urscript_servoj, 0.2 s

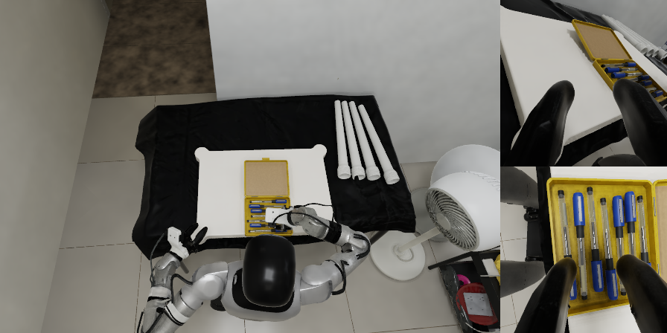R joints -61 -57 50 -40 37 67 39, 236 -36 131, 17 48 -86, 98 4 22, 30. L joints 56 46 18 -26 -67 -3 -38, 178 218 140, 87 -47 -18, -37 -83 42, 29. Camera -119 39 1155, 48 3 -88, 10 -100 2
servoj([-1.0684, -0.9912, 0.8792, -0.6978, 0.6414, 1.1719, 0.6884]) # right
rq_move(146) # right
servoj([0.9712, 0.7973, 0.3143, -0.4539, -1.1700, -0.0563, -0.6589]) # left
rq_move(148) # left

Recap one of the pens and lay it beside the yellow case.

servoj([-1.0794, -1.0001, 0.8720, -0.6860, 0.6333, 1.1710, 0.6933]) # right
rq_move(149) # right
servoj([0.9755, 0.8066, 0.3342, -0.4587, -1.1855, -0.0533, -0.6632]) # left
rq_move(147) # left
